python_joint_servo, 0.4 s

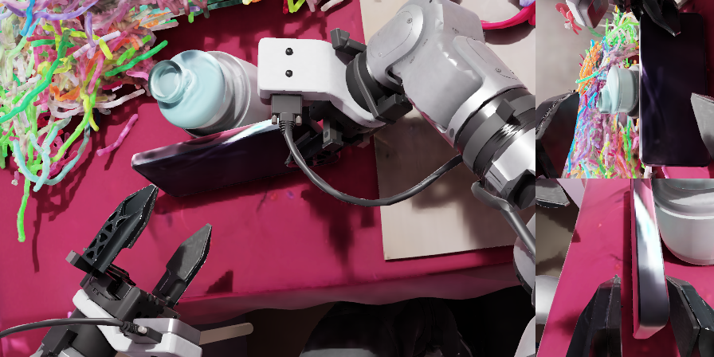R joints -49 -13 39 31 18 22 66, 236 74 43, -26 84 -47, 93 9 -35, 29. L joints 36 28 28 -23 43 -52 -12, 175 159 110, 78 -56 -27, -35 -4 -94, 79. Camera 128 -212 721, 10 42 -90, -7 -90 -43
right.servo_j([-0.849, -0.226, 0.686, 0.546, 0.322, 0.387, 1.148])
right.gripper.move(0.029)
left.servo_j([0.620, 0.489, 0.485, -0.398, 0.744, -0.914, -0.215])
left.gripper.move(0.079)

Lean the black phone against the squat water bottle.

right.servo_j([-0.882, -0.301, 0.649, 0.435, 0.357, 0.499, 1.184])
right.gripper.move(0.030)
left.gripper.move(0.080)
